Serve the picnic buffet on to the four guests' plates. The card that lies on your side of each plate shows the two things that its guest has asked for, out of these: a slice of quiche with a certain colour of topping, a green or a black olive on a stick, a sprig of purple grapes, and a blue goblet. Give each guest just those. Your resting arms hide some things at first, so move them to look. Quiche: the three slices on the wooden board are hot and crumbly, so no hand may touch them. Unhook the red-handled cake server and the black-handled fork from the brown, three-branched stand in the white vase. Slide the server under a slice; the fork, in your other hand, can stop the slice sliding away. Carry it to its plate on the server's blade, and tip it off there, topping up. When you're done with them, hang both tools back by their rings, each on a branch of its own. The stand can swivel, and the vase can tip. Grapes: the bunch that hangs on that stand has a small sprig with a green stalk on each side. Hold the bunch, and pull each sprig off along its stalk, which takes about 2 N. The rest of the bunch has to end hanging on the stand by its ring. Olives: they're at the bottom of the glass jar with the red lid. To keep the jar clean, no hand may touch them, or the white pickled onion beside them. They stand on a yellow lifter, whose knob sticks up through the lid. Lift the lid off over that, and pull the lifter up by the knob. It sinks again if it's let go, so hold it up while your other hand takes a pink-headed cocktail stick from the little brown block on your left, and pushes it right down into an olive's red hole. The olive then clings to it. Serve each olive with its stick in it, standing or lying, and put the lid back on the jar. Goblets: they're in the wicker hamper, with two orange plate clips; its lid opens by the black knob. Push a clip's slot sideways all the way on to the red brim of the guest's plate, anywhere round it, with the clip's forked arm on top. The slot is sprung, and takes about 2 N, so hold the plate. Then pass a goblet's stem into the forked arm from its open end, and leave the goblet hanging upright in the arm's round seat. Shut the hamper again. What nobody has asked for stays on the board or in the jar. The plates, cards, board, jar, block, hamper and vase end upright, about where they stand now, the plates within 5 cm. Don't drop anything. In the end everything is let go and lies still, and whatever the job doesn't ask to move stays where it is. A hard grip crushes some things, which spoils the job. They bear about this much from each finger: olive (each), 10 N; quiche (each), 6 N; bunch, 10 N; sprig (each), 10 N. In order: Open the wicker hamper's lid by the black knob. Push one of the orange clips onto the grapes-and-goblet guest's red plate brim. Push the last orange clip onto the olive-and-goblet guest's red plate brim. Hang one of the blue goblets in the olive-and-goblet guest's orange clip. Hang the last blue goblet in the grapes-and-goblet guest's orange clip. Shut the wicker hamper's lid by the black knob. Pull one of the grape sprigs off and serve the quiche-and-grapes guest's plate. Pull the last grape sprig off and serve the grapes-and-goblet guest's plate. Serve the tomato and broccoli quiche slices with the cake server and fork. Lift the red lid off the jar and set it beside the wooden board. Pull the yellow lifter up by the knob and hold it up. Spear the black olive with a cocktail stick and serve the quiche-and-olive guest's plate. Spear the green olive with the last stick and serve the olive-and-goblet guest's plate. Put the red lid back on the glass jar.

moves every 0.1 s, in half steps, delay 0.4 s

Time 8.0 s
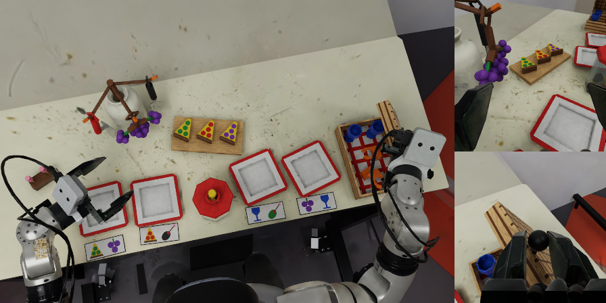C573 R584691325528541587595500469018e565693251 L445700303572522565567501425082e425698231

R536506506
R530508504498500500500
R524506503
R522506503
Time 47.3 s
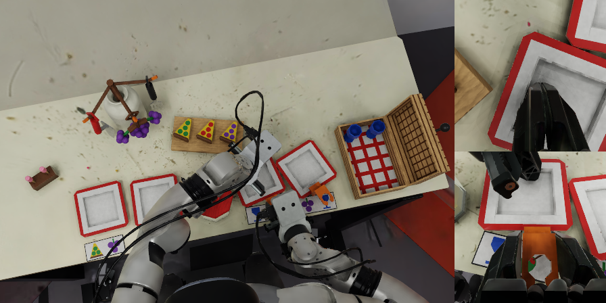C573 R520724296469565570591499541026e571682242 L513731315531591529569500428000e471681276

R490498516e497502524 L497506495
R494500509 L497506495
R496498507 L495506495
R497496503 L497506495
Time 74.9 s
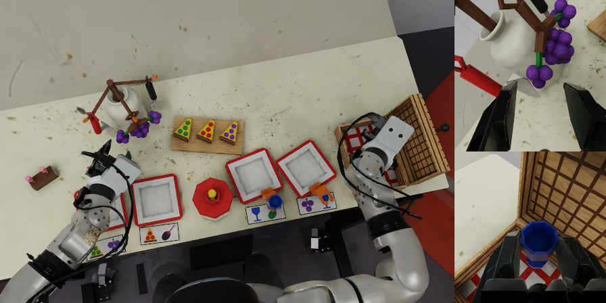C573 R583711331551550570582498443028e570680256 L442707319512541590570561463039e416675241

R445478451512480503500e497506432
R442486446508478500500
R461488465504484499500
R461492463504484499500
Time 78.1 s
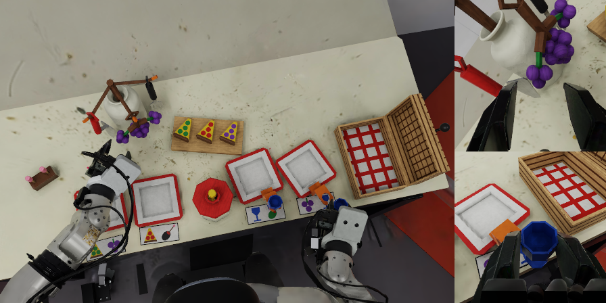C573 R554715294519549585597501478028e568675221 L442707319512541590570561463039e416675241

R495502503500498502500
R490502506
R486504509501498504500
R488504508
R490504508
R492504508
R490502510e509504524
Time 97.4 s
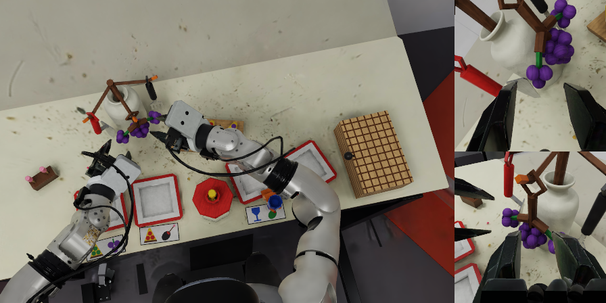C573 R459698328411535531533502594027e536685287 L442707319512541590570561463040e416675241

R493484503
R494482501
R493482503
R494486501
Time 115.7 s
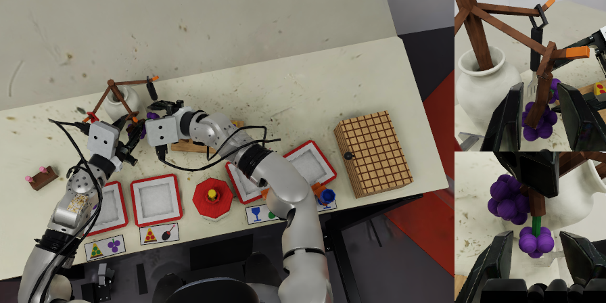C573 R454711336421553530490440580041e523680290 L451701332542526587590500457027e421684249

R502500500500500500495 L500502500500500500495
R502500502500500500495 L500502500500500500495
R500500500500500500495 L500502500498500500495
R502502500500500500495 L500502500498500498495
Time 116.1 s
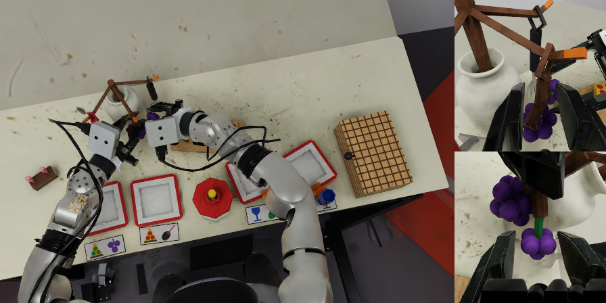C573 R454711336421553529489441580037e522680290 L451701332542525587590501457026e421684249

R500500500500500500495 L500502500498500500495
R500500500500500500495 L498500500500500500495
L498500500500500500495
L498500500500500500495
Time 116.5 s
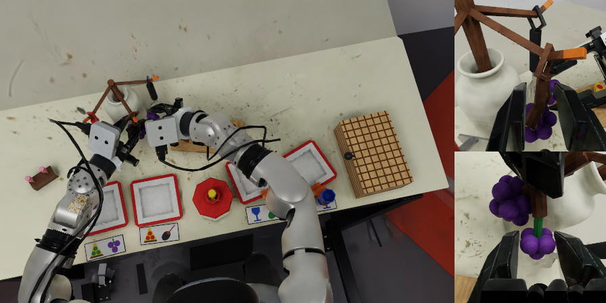C573 R454711336421553529489440580030e522680290 L451701332542525587590501457022e421684249

L498500500500500500495
L498500500500500500495
L498500500500500500495
L498498500500500500495
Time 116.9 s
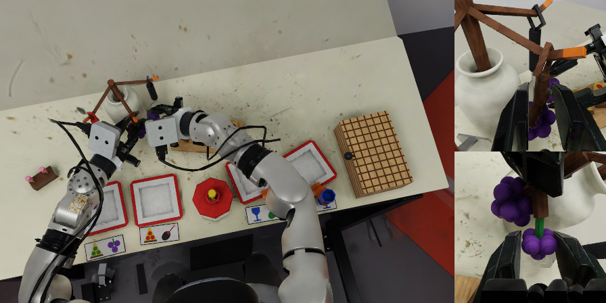C573 R454711336421553529489440580027e522680290 L451701332542526587590500457017e421685249

L498500500500500500495
hold
hold
hold
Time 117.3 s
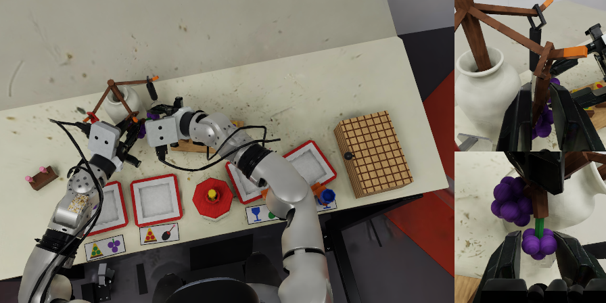C573 R454711336421553529489440580027e522680290 L451701332542526587590500457013e421684249

hold
R507504504500500502500
R512506509497500503500
R517508514
R521512517495502503500
R523514517495504503500
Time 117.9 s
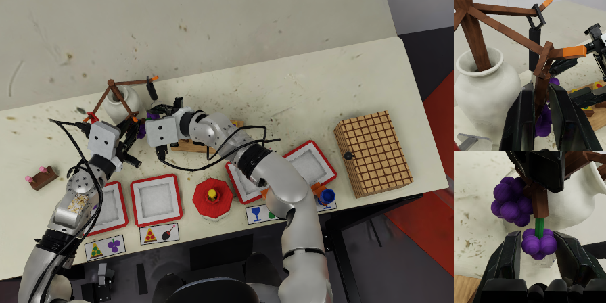C573 R454711336421553529489440580027e522680290 L451701332542526587590500456011e421684249

R526516520496508501500
R528520521496508499500
R530524521497508497500
R531526519497510495500
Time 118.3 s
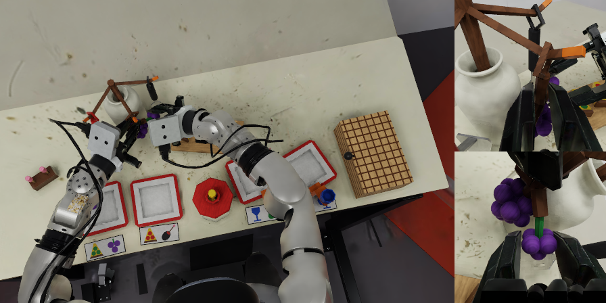C573 R455711336418551526488440579027e521680290 L452701332543526587590500456011e421684249

R531526519495510493500
R531526519495510493500
R529526517495510493500
R527526516494510490500
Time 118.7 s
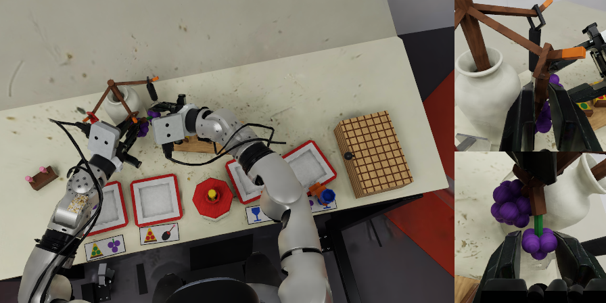C573 R455711337416548525489439579027e520681290 L452701332543526587590500456011e421684249

R528526514494510490500
R528526514494510490500
R528526514496510491500
R528526514495510493500
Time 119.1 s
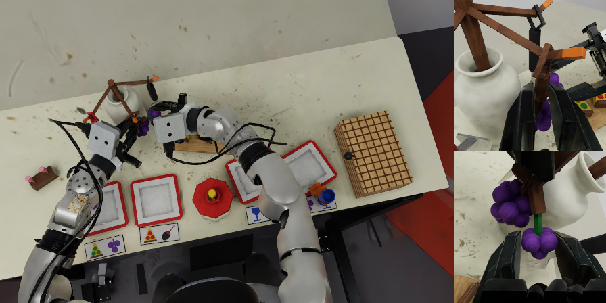C573 R455710337415547525489439579027e519681290 L452701332543526587590500456011e421684249

R517518506497506495500
R497500497
R495498497
hold
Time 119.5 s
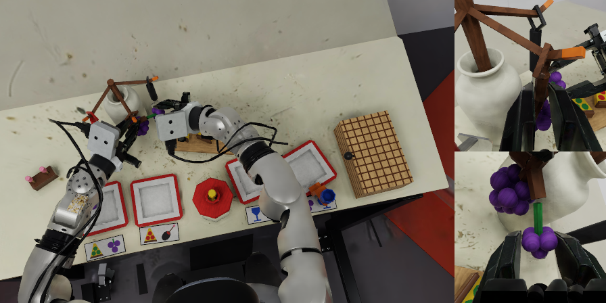C573 R458713339418551528491441580027e520681290 L451701332542525587590500457011e421684249

hold
R496498499
R498498498
hold
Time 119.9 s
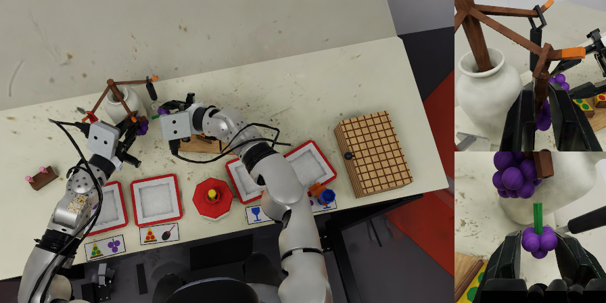C573 R460714340419552528491442581027e520681290 L451701332542525587590500457011e421684249

hold
hold
hold
hold
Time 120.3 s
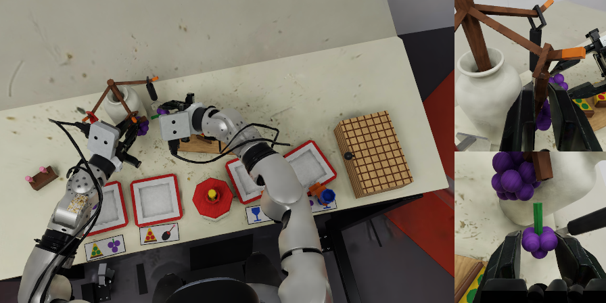C573 R459714339419551528491442581027e520681290 L451701332542525587590500456011e421684249

hold
hold
hold
hold
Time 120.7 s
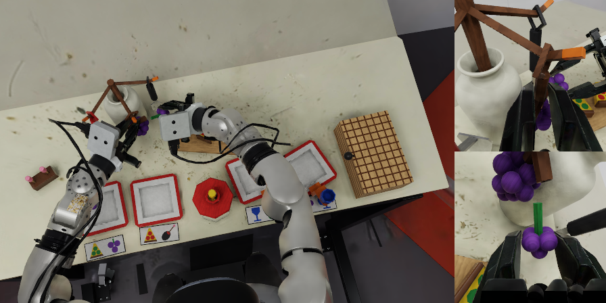C573 R459714339419552528491442581027e521681290 L451701332542525587590500456011e421684249

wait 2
R525494497 L502500500500500500519
R551488493498500500500 L500500500500500500519
R571490485491502494500 L502496500502500498513
R562494471485502493500 L502494500
R554498469483502492500 L502494500
R556500469481504494500 L502494500
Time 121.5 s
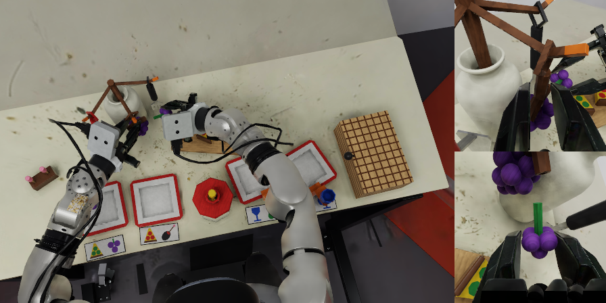C573 R463714340420552529492442581027e524681290 L451702332542527587590500457021e421684249

R561498473481504494500 L500494498
R560498476483504492500 L501496496
R560498476483504492500 L493492484
R565498473481506492500 L485490474
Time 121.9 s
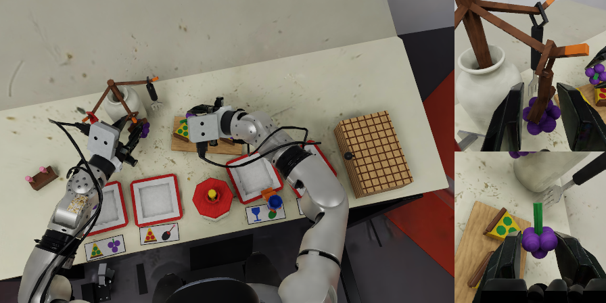C573 R476715336424559527491449585027e539680288 L451701332542526587590500457027e421684249

R564498477483506492500 L484488472
R564498477483506492500 L481484475495502503500
R567500476483506492500 L475484476489504506500
R568498480483506492500 L470490477486504507500
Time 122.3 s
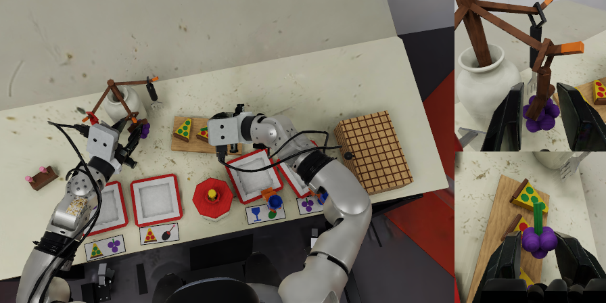C573 R488716332429567523491459591027e548677285 L450701330542526587590500457027e420684247

R566498480483506492500 L472492486484504507500
R570500479483506492500 L471492494482506508500
R568500480485506493500 L468496497479504510500
R566498480485506493500 L464504496477502511500
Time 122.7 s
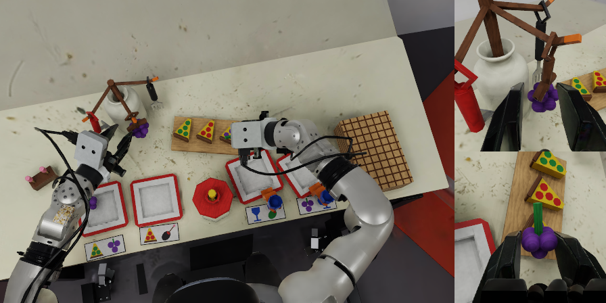C573 R501717327435574518492470595027e555674281 L446699326541531586590501456027e418680243

R570498479484506490500 L462506496475502511500
R570500481484506490500 L462506496477502511500
R572502481484506490500 L458508495477502511500
R576502480484508490500 L456508494477502513500
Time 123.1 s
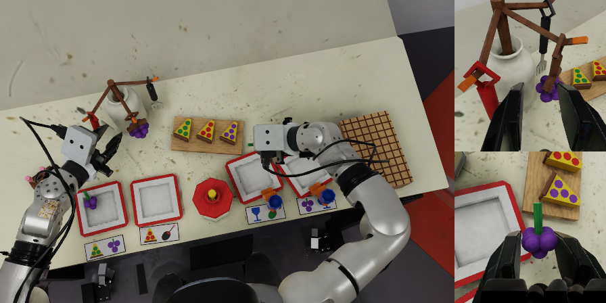C573 R513718323440579512494481598027e560671277 L442697324543540581588502452027e417674244

R576500482486508491500 L458506495479500514500
R558512486489506494500 L458508495477500513500
R543522493493506494500 L464510494477502511500
R536528496495506495500 L466510497479502510500
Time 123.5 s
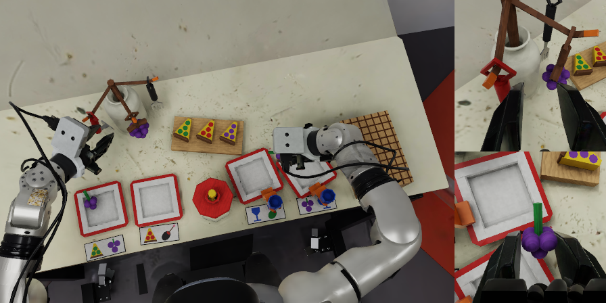C573 R525718318445584504496492600027e563668274 L438696324544552574586501448027e417671247

R525522497497502497500 L470512496484500509500
R519522498 L482518500489498506500
R512522501 L489520504491498504500
R508522500 L496518507493498503500
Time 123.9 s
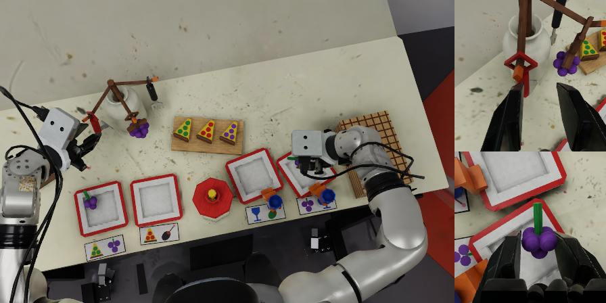C573 R534721316449586500500499600027e565668272 L432695324542562566584501446027e418667250

R508520502 L494516509
R508518502 L494516509495500503500
R510520502 L494514509
R510518500 L494512509
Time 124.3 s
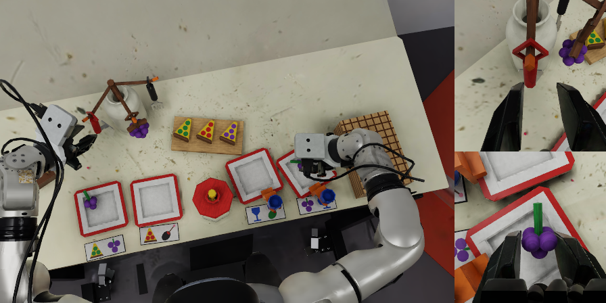C573 R536724315449586499499501600027e564670272 L430697324540567562584500445027e419667253

R508512500 L495508505
R508506500 L497504503
R508504502
R508504502
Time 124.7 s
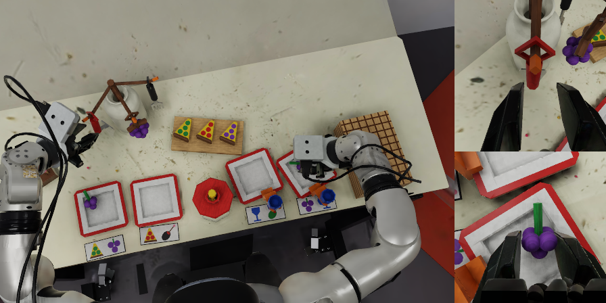C573 R536727315449586499499501600027e564672273 L430699325540569560583500445027e420667255

R508504500
R508502500
R506502499
R504500501
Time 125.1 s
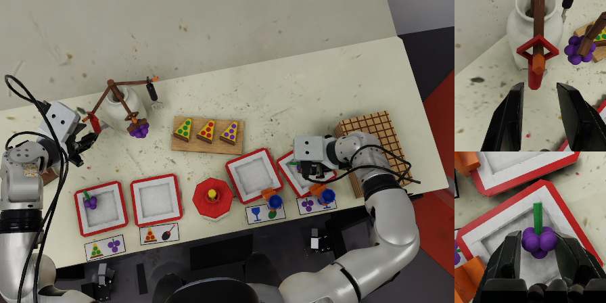C573 R536728315449586499500501600027e563672273 L430700325540569560583500445027e421668255

hold
hold
hold
R502498500498502498511
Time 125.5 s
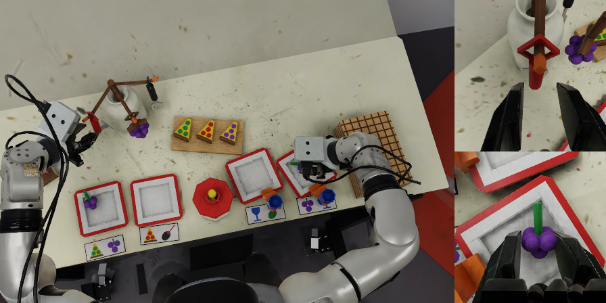C573 R536729315449586499500501600027e563673273 L430700325540569560584500445027e421667256

R502498500500502498511
R500498500500500500507
hold
hold
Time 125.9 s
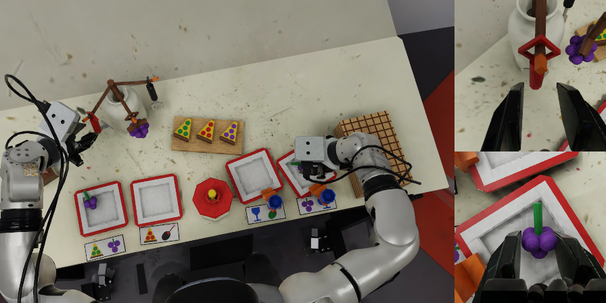C573 R537729315450586499500501600029e564673272 L429700325540569560584500445027e421667256

hold
R502466500500500500495
R508432500500500500495
R475416503502508509495
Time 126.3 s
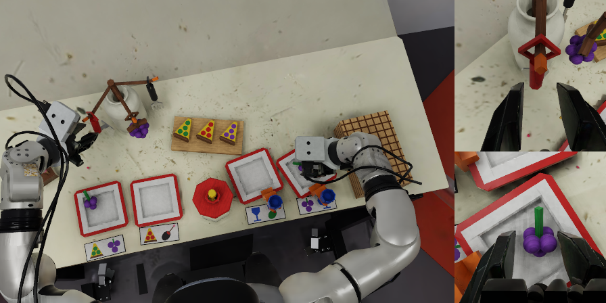C573 R537728315450587500501501600037e564672272 L429700325540569560584500445027e421667256

R436422502504516517500
R409446503505520524500
R409460503507522522500
R411470503507520522500
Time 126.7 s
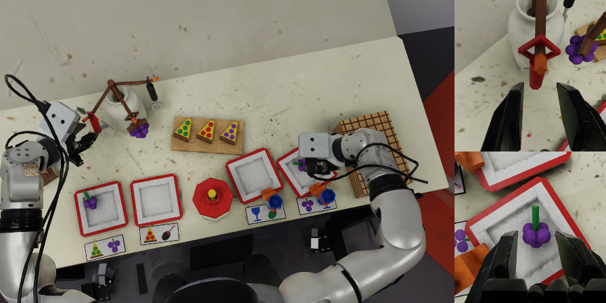C573 R538722316450587501501500600033e565669271 L429700325540569560584500445027e421667256

R442480502505514513500
R443480506503514513500
R432478512505516515500
R417474513508518520500
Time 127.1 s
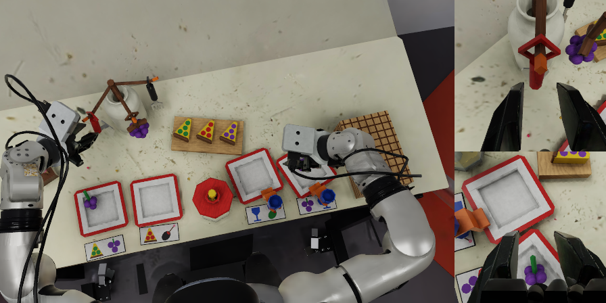C573 R524713316441580510513497599031e566665270 L429700325540569560584500445027e421667256

R443482508505512513500
R446482513505512513500
R438478523507516516500
R420476528508518520500
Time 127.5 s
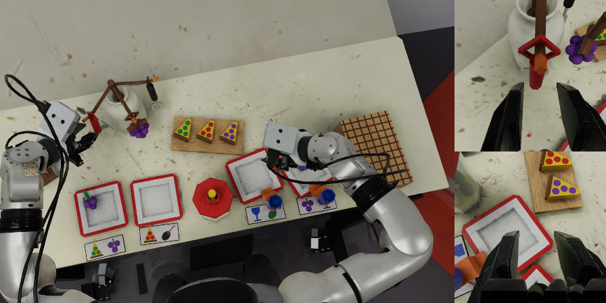C573 R513709318435574518523496597031e565666271 L429700325540569560584500445027e421667256

R447482519505514513500
R452484524505514513500
R446482533507516514500
R427478541508518520500
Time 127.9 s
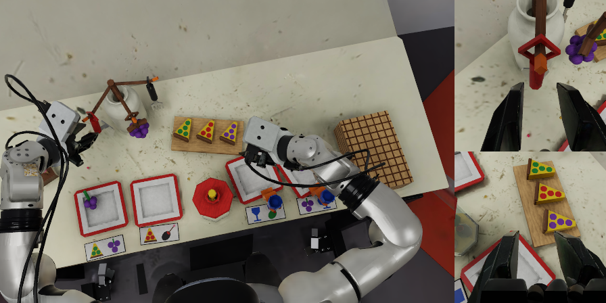C573 R502707321431567527532495595031e562669275 L429700325540569560584500445027e421667256

R456484533506516511500
R456484533506514511500
R448482540509516514500
R427478545510518521500
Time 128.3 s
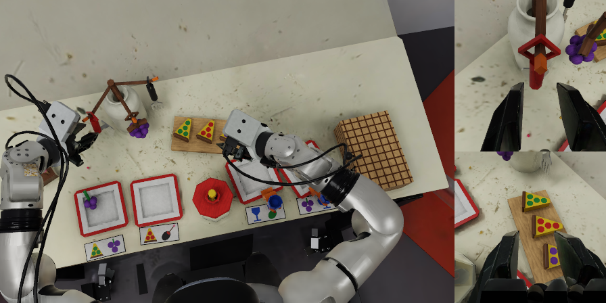C573 R491704325427560534540496592031e557674279 L429700325540569560584500445027e421667256

R455482535508514512500
R455478537510514512500
R452478541510516512500
R436478539509516516500
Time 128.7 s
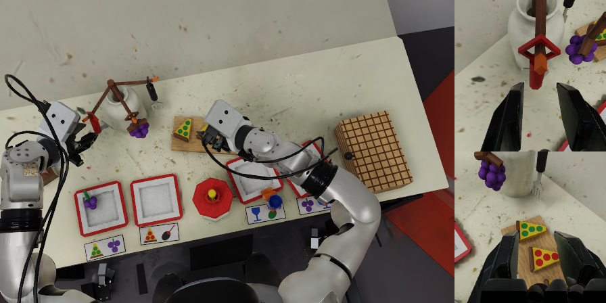C573 R481703331426553542548498587031e550678284 L429700325540569560584500445027e421667256

R455480537510514512500
R464488531508510510500
R470492526509506506500
R471494520507504504500
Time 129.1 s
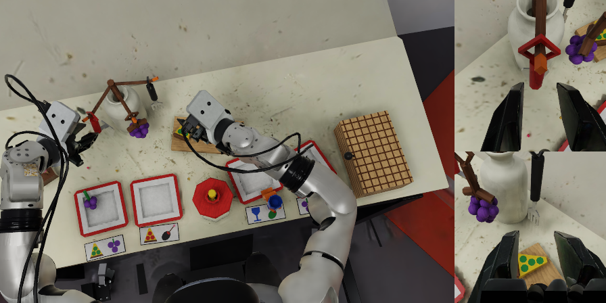C573 R472701337426545550556500583031e541681287 L429700325540569560584500445027e421667256

R474496515505502503500
R477496511
R477494509
R478494507506498501500
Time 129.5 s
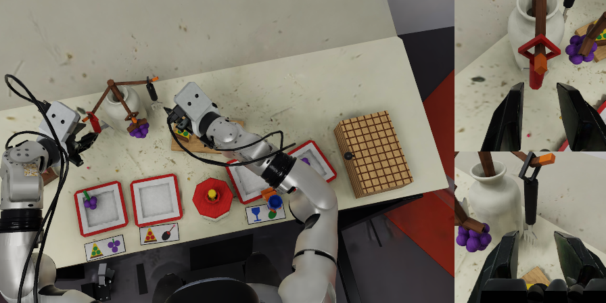C573 R466701342428540556562501579031e534683289 L429700325540569560584500445027e421667256

R476494507506498501500
R476494505506500501500
R481490502506498501500
R486490499506498501500
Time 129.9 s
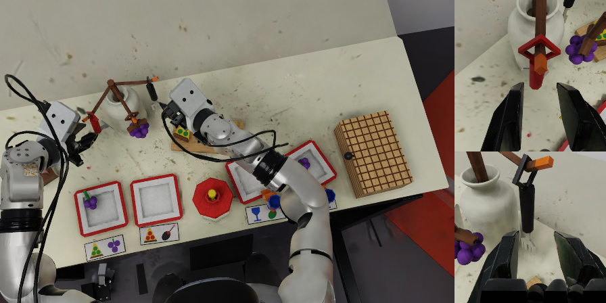C573 R463702345429539558564502577031e530683289 L429700325540569560584500445027e421667256

R488488497506496501500
R489488495506496499500
R489490495504496499500
R489490495
